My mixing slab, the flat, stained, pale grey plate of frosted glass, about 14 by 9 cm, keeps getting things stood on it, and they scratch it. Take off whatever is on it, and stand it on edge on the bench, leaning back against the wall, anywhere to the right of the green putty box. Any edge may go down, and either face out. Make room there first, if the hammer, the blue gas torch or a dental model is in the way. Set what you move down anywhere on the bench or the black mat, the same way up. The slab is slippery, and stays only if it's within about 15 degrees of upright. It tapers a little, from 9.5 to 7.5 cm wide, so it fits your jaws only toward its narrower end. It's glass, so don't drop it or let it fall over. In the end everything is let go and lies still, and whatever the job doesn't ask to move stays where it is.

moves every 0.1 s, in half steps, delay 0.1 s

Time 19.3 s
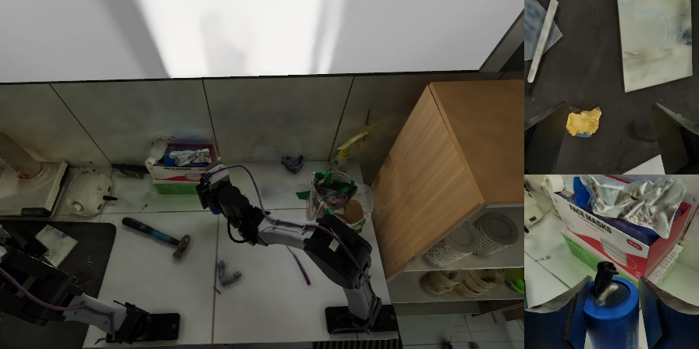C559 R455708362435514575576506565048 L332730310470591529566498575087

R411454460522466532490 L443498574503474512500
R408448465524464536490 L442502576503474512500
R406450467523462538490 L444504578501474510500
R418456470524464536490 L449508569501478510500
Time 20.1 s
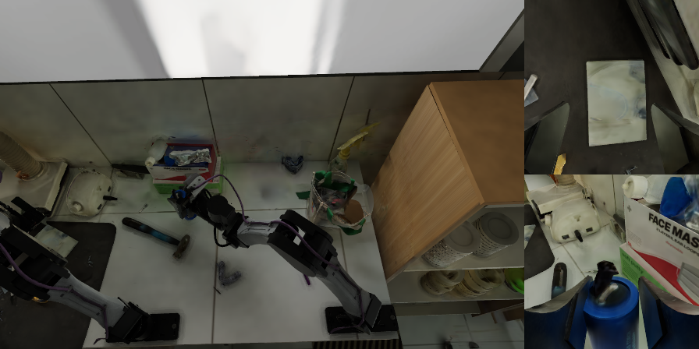C559 R430715358415492552551509585048 L320733332464589526554497584087

R460472477514474527490 L492532505492492499500
R469468482512478525490 L496528500492494497500
R475466484512482525490 L494526500492494499500
R481468487510486523490 L494526500492496499500
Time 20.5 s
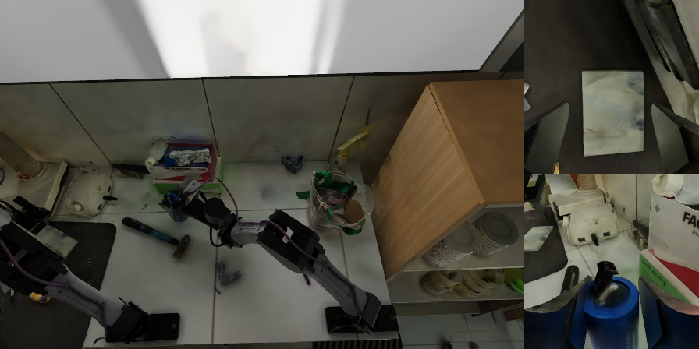C559 R425717356411485543542509590048 L319735333465590524552497585087

R489468487509488519490 L498522498492496499500
R495472488507492517490 L498518498494496500500
R497474490507492515490 L498514498494496502500
R497476490507494517490 L498514498494498502500
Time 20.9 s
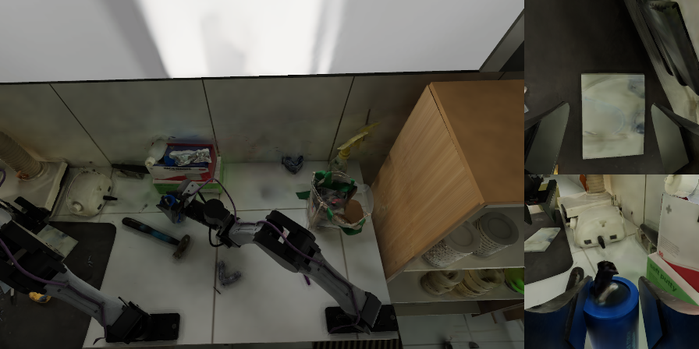C559 R423718356410482540539509592048 L319737333465591524552497586087

R497484492505494514490 L498512498494498502500
R497482492505494514490 L498512498494498502500
R499476492505496514490 L498512498
R499468492505496514490 L498510498
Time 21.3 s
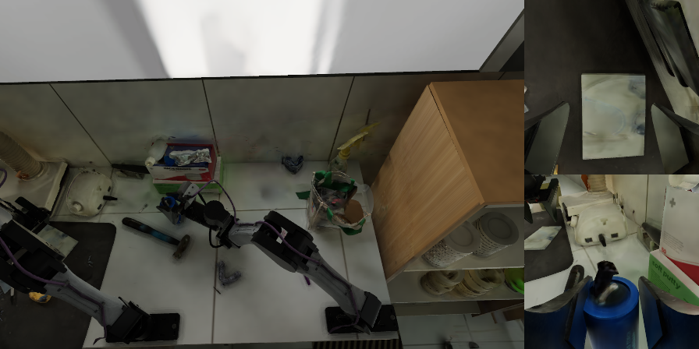C559 R423721355410482539538509592048 L319738333465591522551499586087

R501462492505496514490 L496504498
R500464494505496514490
R501464492505496512490
R501468492503496512490
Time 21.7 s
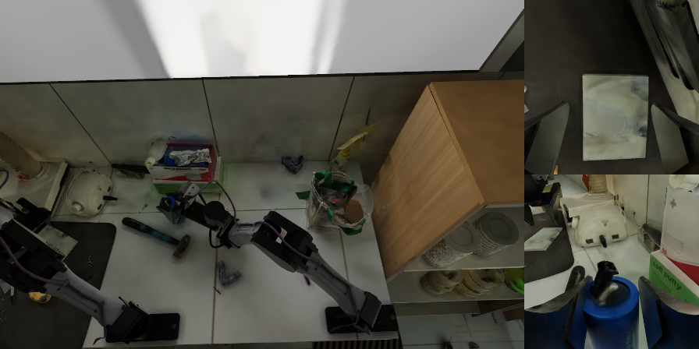C559 R422720355410480539538509592048 L319738332465591520551500586087

R500476494503498508490
R500484498
R500490500
R500496500
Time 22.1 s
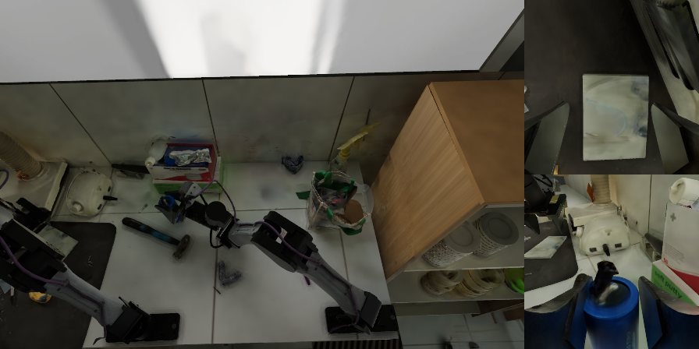C559 R423717355411476537536509593048 L319738332465591520551500586087

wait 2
R500508502
R500516502
R500524502
R500532500
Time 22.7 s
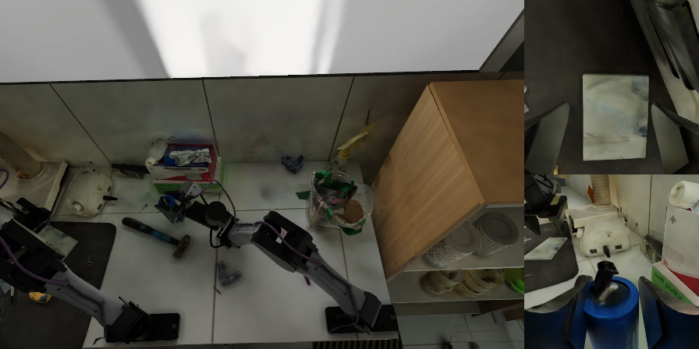C559 R422716355411474537536509593048 L319738332465591520551500586087

R500538500
R500540500
R500536500
R500526500
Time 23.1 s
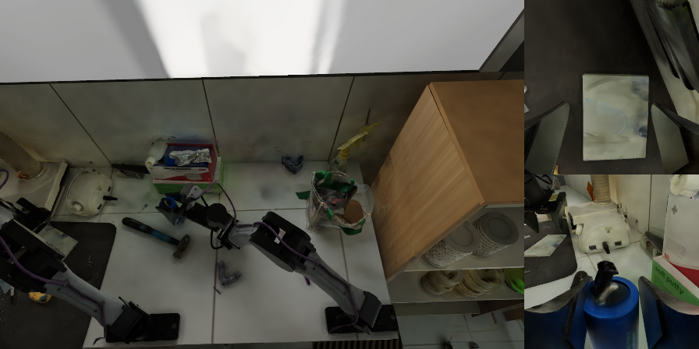C559 R422720355411475537536509593048 L319738332465591520551500586087

R500524500
R502522502
R502520502
R500520500
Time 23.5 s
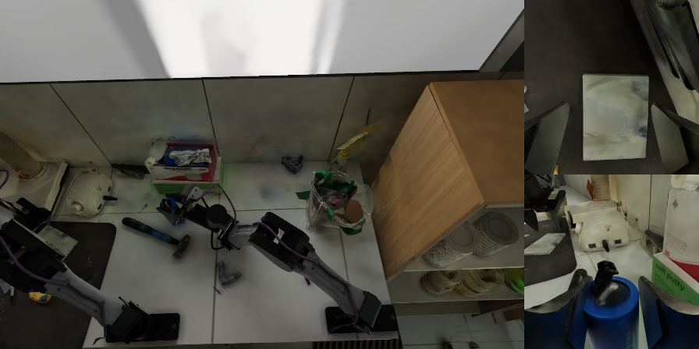C559 R423721355411475537536509593048 L319738332465591520551500586087

R500520498
R500518500
R502518502498500498540
R500512500498500498540
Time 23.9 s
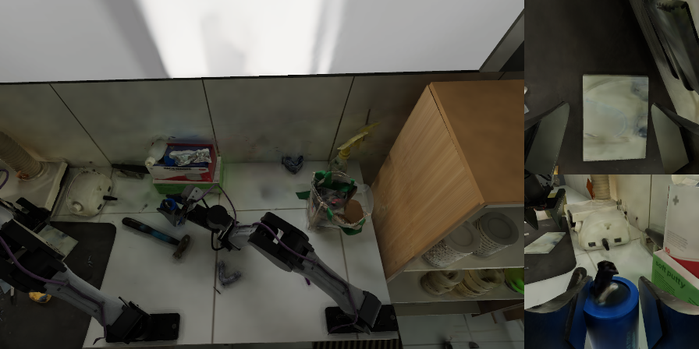C559 R423722355411474537536509593051 L319738332464591521551500586087

R500512500498500498535
R500518498496500496500
R500520500496500494500
R500520500496500494500
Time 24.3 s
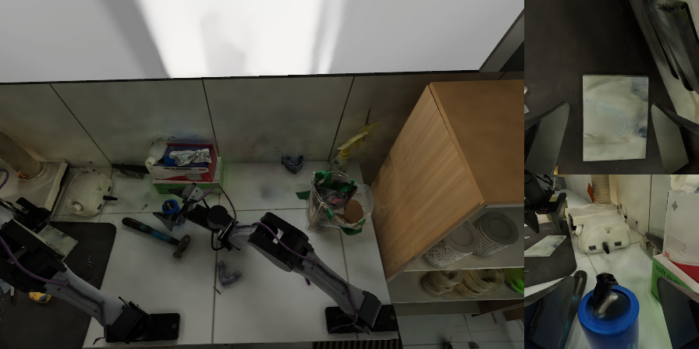C559 R423721355411473537536508593087 L319738333464591521551500586087

R500520500496500494500
R500520500496500494500
R500518500496500494500
R500516500496500496500
R500514500
R502510500
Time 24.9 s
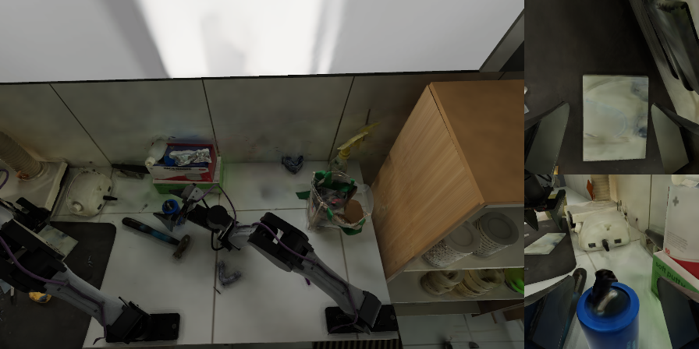C559 R422723355411474537536509593087 L319738333464591521551500586087

R502508500
hold
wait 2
R513494493 L504502504
R525486486 L507504511
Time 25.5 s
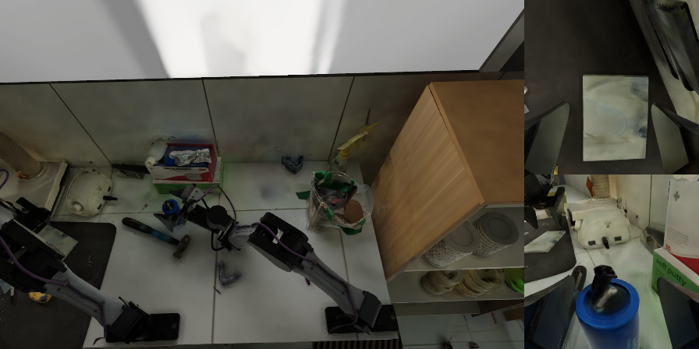C559 R423724354410476538536509593087 L319738333464591521551500586087

R546464475 L509512509500502498500
R558416470505500508500 L512520507498502496500
R544374479513500519500 L510520505
R521354493518500525500 L510516503
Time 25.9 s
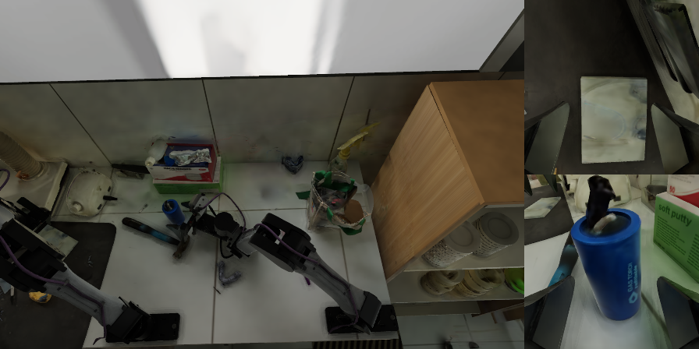C559 R431733349409489539537512592087 L319740333465591520551500586087

R532360496517500521500 L510516503496500496500
R557382490509500513500 L512520501496500496500
R565386489509500509500 L512522501496500494500
R566372497509498509500 L512520501496500494500
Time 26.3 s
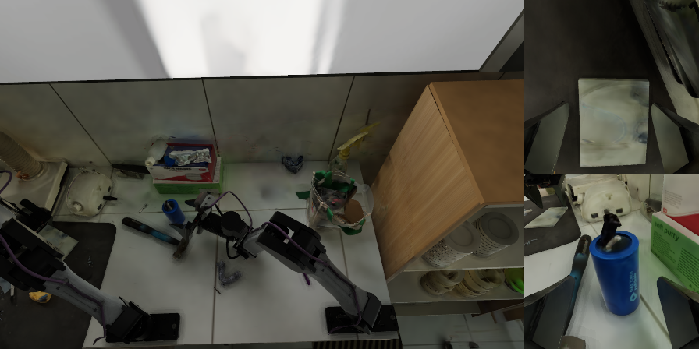C559 R438726347409488539538512592087 L320742333467592519551500586087

R570374499508498505500 L512516501
R578386498504496498500 L510512501
R556410498 L510510503
R556422496500496494500 L510512501
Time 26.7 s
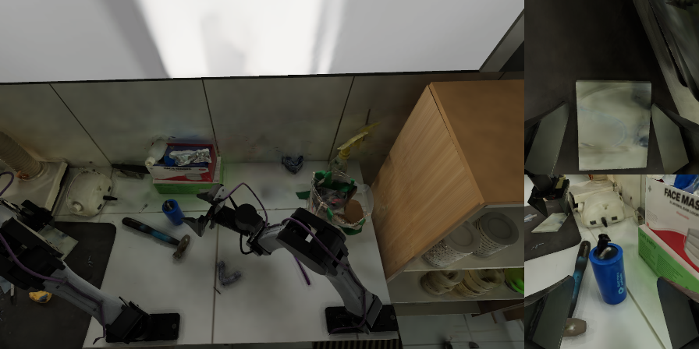C559 R449713348409489539538511592087 L320743333467593519551500586087

R563434492499494488500 L510514501498502496500
R577434489495494484500 L510514501
R562428496501496490500 L510516501
R563430494501496490500 L510516501
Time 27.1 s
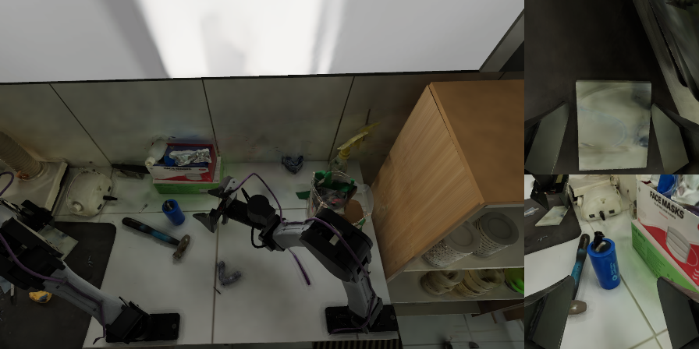C559 R459706349408497538538513592087 L320743333467593519551500586087

R567444489499494484500 L510516501
R581448486497494480500 L510516501
R567448491501496486500 L510516499
R567446485503496488500 L510514501
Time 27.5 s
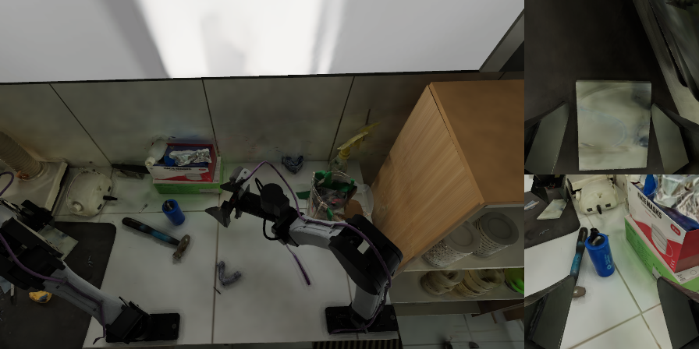C559 R470699349408504538538513592087 L320744333467593519551500586087

R572456481501496484500 L510514499
R584454480499498482500 L510514499
R567452485503498488500 L510514499
R568452481505498488500 L510514499
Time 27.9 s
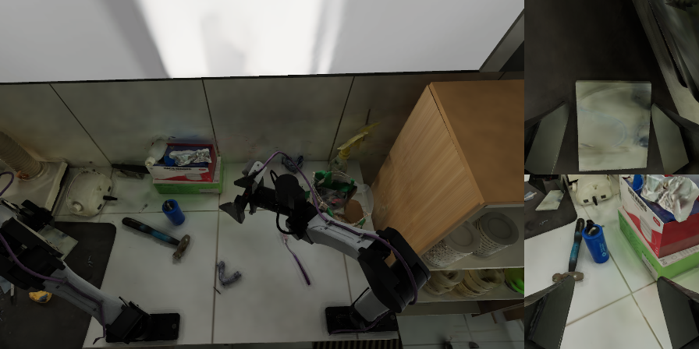C559 R480693348408511538540512591087 L320744333467593519551500586087

R572460477503498486500 L510514499
R584454476505500486500 L510514497
R568452479507500490500 L510512495
R500500500500500500500 L500500500500500500500
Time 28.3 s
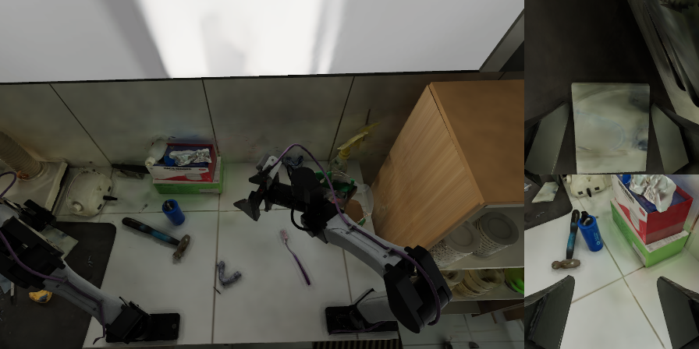C559 R491688347410517540542511590087 L320745334468593519551501586087

R500500500500500500500
R502498504
R508470497508502505500
R504464494510500505500
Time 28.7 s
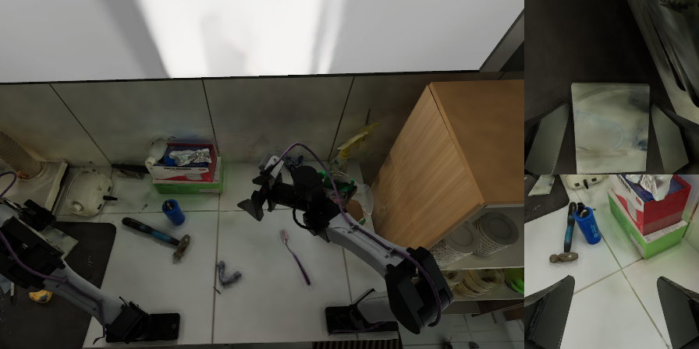C559 R490693348410521539542513590087 L320745334468593519551501586087

R504464494510500505500
R506464494510500505500 L500500500500500500460
R506464496510500505500 L500500500500500500460
R504466496510500505500 L502500498500500500460
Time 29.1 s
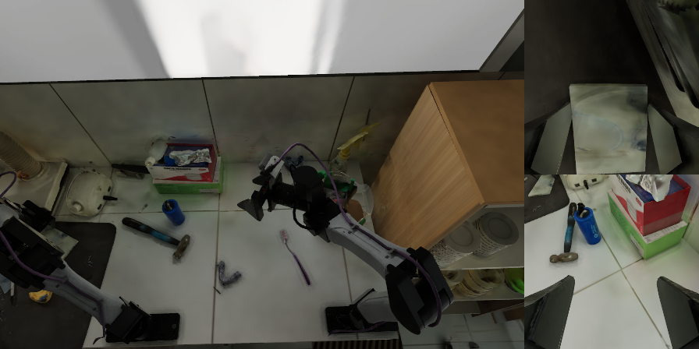C559 R491692348410520540542512590087 L320745334467593519551501586080

R502474496508500505500 L502500498500500500460
R500486498 L502500498500500500460
R520482497504502498500 L504486496
R540474495502502496500 L506472496
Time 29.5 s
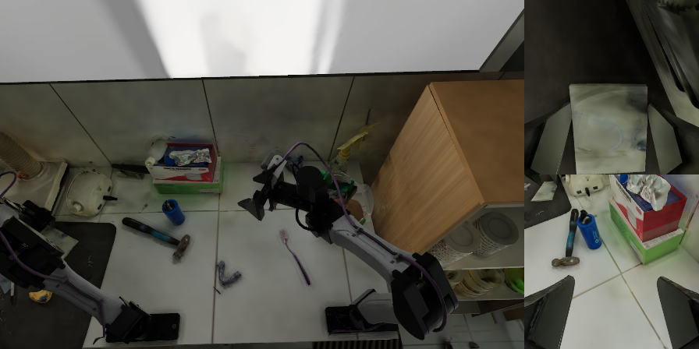C559 R491688347410517540542511590087 L320745334467593519551501586080

R575452487505502490500 L513444493
R600440481505502486500 L521416491502502500490
R612432474503500482500 L547388491510506505490
R615428468503498480500 L569360491519510509490
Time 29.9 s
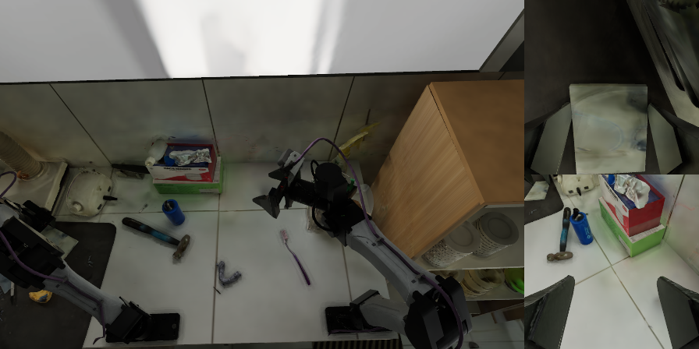C559 R507678347413518546548505588087 L322744333469593518552501586080

R574462471499494484500 L559366494519510511490
R571474467495492484500 L570360501529514518490
R579478465491492481500 L584368504536518523490
R576470471493494483500 L600382499537520521490
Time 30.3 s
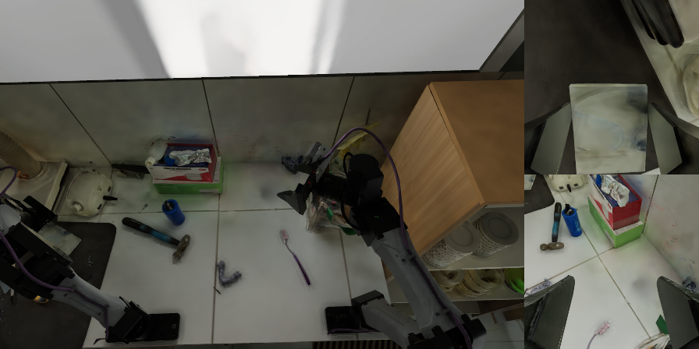C559 R522669345416524549550500587087 L334732331467591527556496583080

R558466468497494488500 L583374512540520525490
R535482464495488492500 L558372524544518529490
R518498473492490493500 L534396522536512525490
R509502483494492498500 L541404517534512522490
